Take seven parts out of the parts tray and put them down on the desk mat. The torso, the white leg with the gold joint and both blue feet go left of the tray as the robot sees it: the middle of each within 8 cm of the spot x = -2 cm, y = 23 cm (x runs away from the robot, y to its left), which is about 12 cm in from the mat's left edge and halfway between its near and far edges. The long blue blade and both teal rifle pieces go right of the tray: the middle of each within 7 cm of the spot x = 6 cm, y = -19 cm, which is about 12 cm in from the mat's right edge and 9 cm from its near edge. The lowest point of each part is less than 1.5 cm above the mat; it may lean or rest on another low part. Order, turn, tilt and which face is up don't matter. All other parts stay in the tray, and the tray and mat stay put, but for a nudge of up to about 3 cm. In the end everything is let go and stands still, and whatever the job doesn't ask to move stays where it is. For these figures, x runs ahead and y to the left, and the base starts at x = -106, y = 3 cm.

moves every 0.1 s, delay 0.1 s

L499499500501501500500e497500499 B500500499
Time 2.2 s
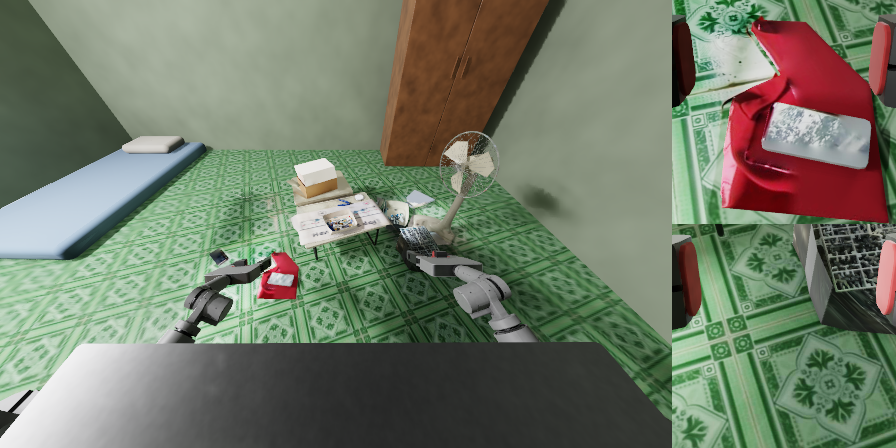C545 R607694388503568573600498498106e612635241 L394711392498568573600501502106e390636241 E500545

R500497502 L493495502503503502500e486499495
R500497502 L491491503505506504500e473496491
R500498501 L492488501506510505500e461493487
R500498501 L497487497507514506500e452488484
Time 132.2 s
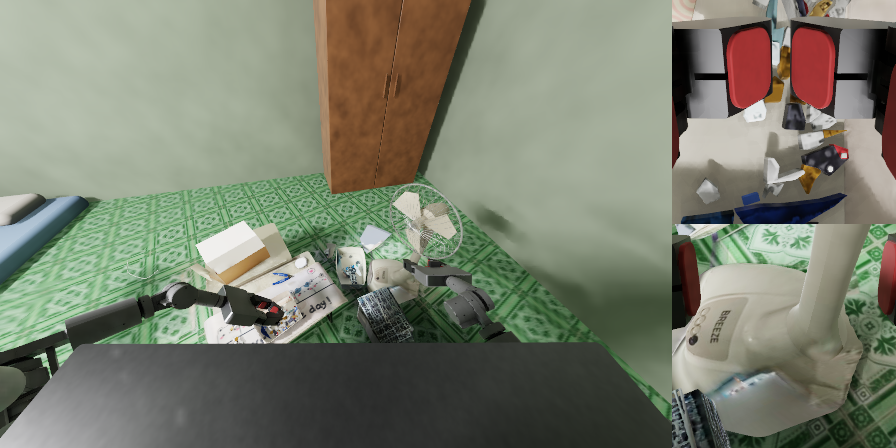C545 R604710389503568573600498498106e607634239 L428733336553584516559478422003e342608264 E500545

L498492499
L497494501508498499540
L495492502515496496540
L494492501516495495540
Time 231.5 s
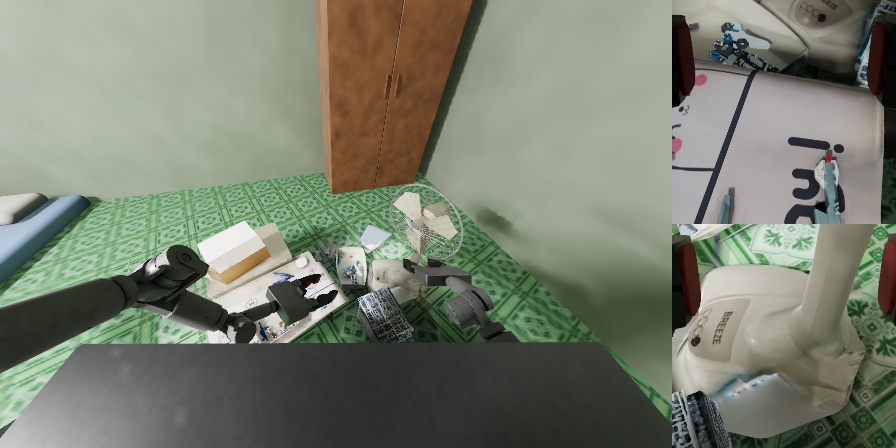C545 R611708391502568573600498500106e617632241 L490721364563554556567499426106e399596299 E500545

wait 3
L494500498
L489500496499501502500
L492500497
L493500497499501501500
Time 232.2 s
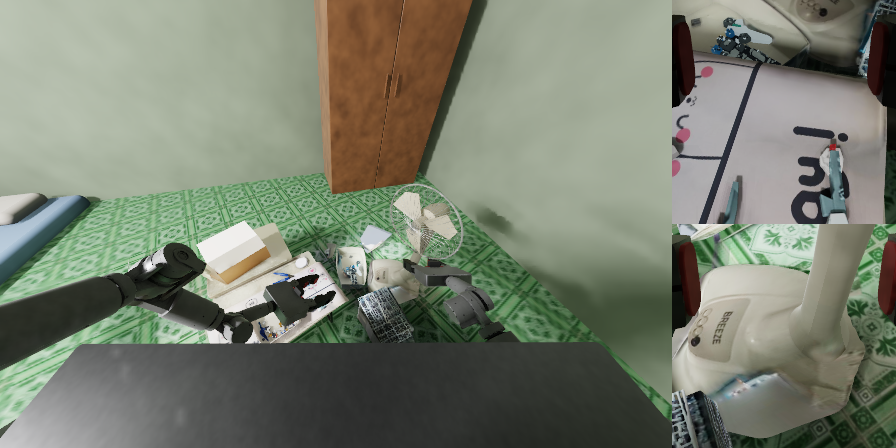C545 R611708391502568573600498500106e617632241 L488721364562555556567500426106e397595300 E500545

L489500496498501502500
L487500496
L487500497499501502500
L488500497498501502500
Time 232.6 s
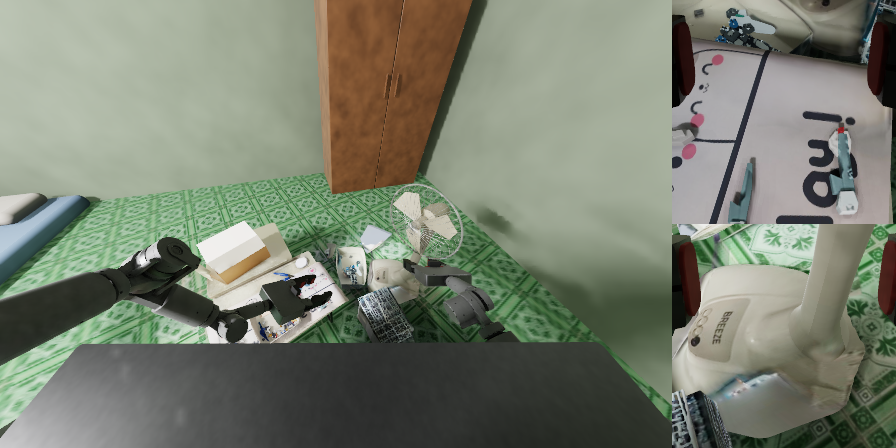C545 R611708391502568573600498500106e617632241 L483721362561558554566500425106e394592302 E500545

L493500498
L494500499
L492500497499500501500
L492500497499501502500
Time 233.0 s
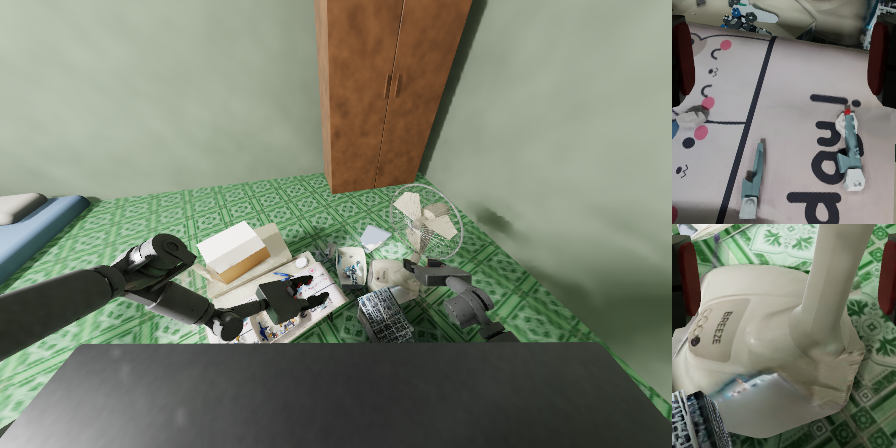C545 R611708391502568573600498500106e617632241 L480721361561560552566499425106e392589303 E500545

L493500498
L493500498499500501500
L494500498
L495500499499501501500
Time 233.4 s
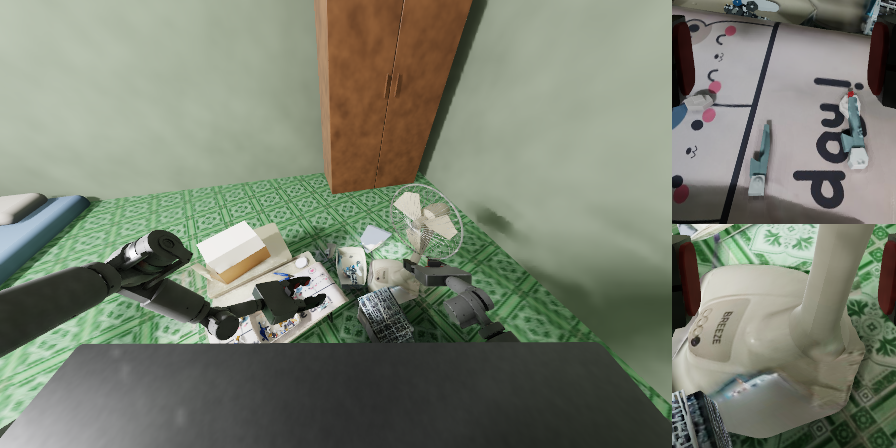C545 R611708391502568573600498500106e617632241 L476721360560561551565500424106e391587303 E500545

L495500499
L496500499
L497500499
L497500498499500501500
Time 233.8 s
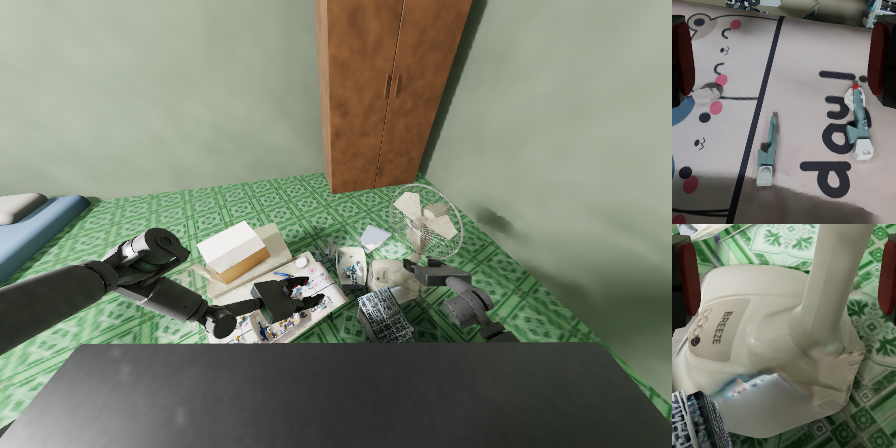C545 R611708391502568573600498500106e617632241 L474721360560562550565500424106e390586304 E500545

L497500498
L497500500
L497500499
L497500499
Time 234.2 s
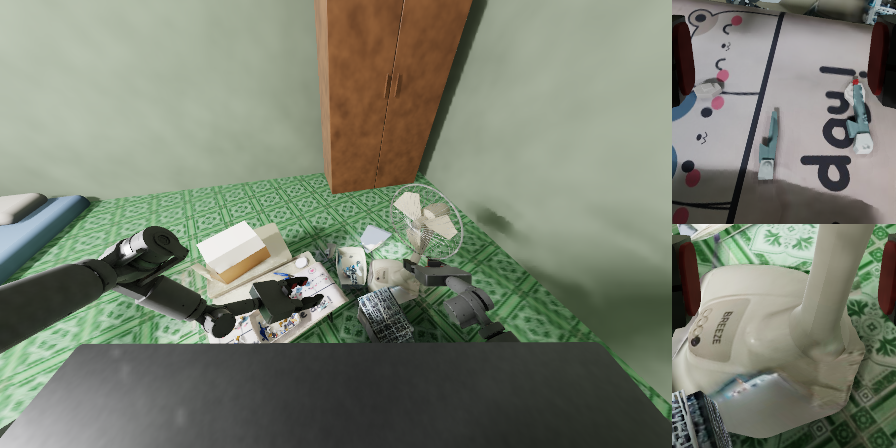C545 R611708391502568573600498500106e617632241 L473721359559563550565499424106e389584304 E500545

L497501499499501501500
L497500498
L496500499e492499498
L496500499e492500497
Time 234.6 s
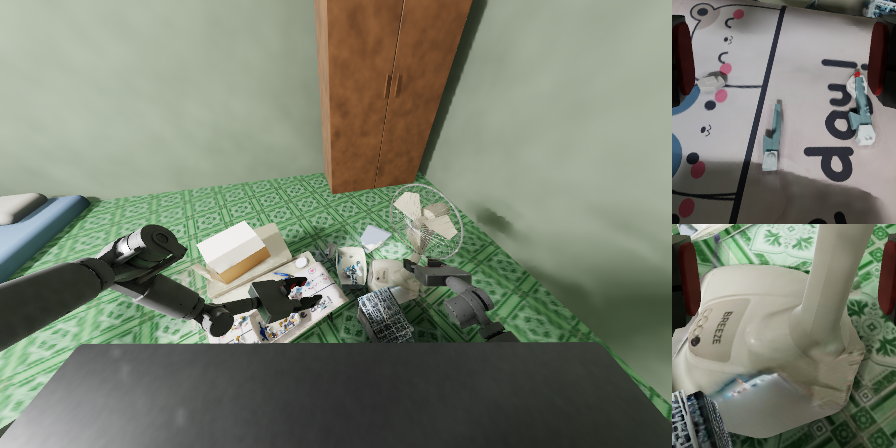C545 R611708391502568573600498500106e617632241 L472721359559564549564499423106e388583304 E500545

L497500499
hold
hold
hold
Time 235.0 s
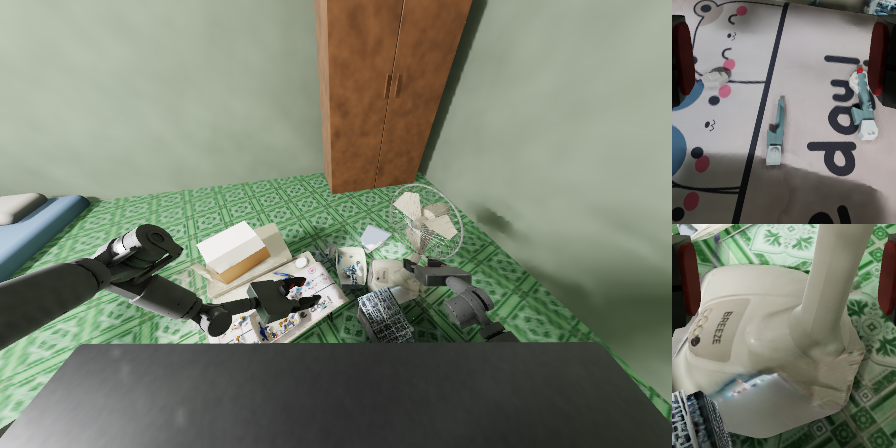C545 R611708391502568573600498500106e617632241 L471721359559564549564499423106e387583304 E500545

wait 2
L498504499499501502495
L496508498498501503495
L496510498498501503492
L497510498498501503492
L497509498498502503492
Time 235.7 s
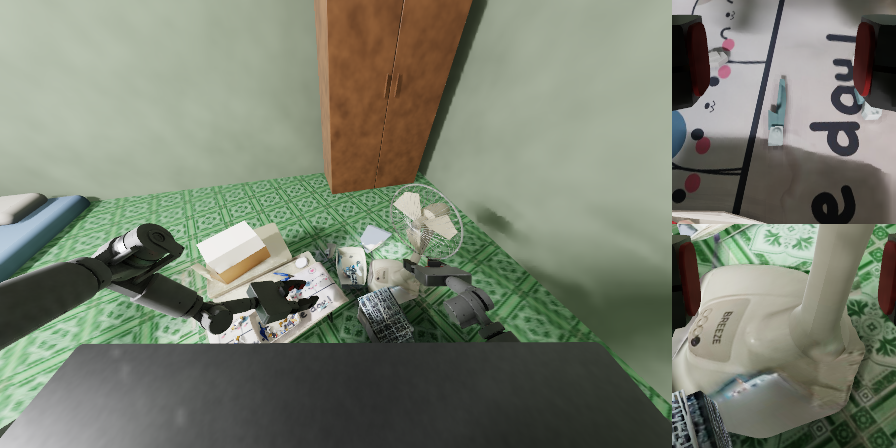C545 R611708391502568573600498500106e617632241 L469725357557568546563500422086e387583304 E500545

L496509497498502502492
L496510498498501502492
L496510499498501503492
L496510497498501503492
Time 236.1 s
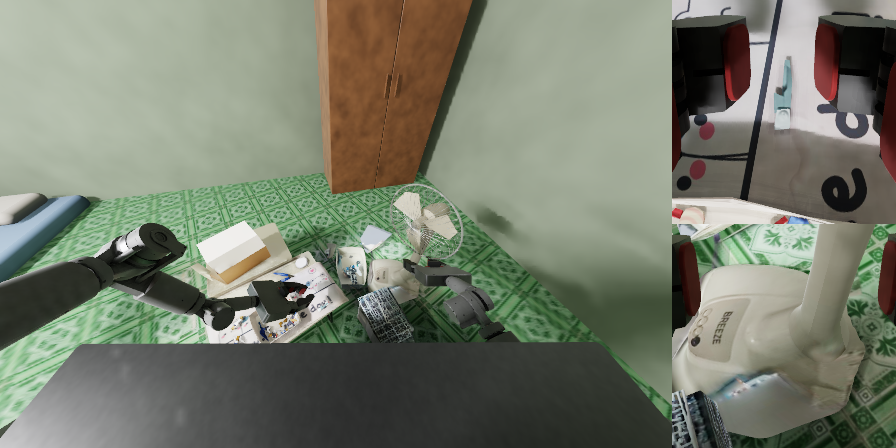C545 R611708391502568573600498500106e617632241 L467728357556571543561500421060e389583305 E500545

L496509497498501503492
L496510498498502503492
L496510498498502502492e499503499
L496510498498501502496
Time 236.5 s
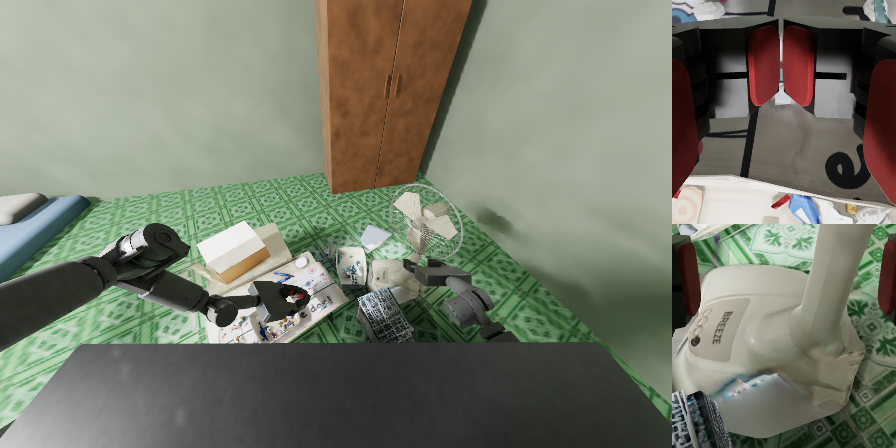C545 R611708391502568573600498500106e617632241 L465733356553575540560500420029e391583305 E500545

L496510498498501503492
L498512498499501502496
L499513499500500500493
L500513499500500500496
